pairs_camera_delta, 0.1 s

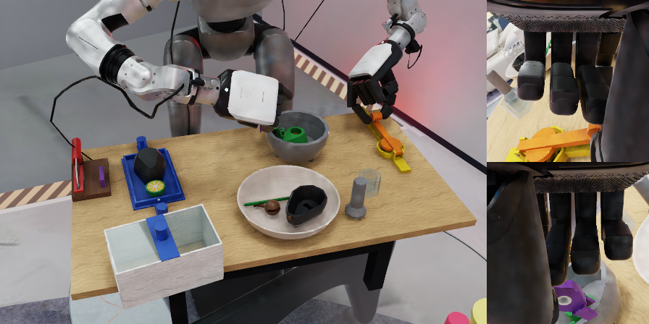R 40 -117 1047, 12 -1 99, 99 4 -12, 16, tips 5 101 211, -9 160 199, -14 78 131, -32 79 122, -51 87 115. L 301 -100 1200, 15 82 55, 92 -32 24, 22, tips -57 -97 195, -70 -165 185, -50 -79 119, -66 -78 108, -83 -83 96. Camera 874, 0 -79 -62

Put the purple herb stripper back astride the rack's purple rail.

R: position x=-6 y=+24 z=-37 rotation rx=+0.4 ry=+12.0 rz=+2.5 grip=-16 thumb thumb_x=+0 thumb_y=+0 thumb_z=+0 index index_x=+0 index_y=+0 index_z=+0 middle middle_x=+0 middle_y=+0 middle_z=+0 | L: position x=+3 y=-13 z=-25 rotation rx=-4.4 ry=+0.5 rz=-1.3 grip=-22 thumb thumb_x=+0 thumb_y=+0 thumb_z=+0 index index_x=+0 index_y=+0 index_z=+0
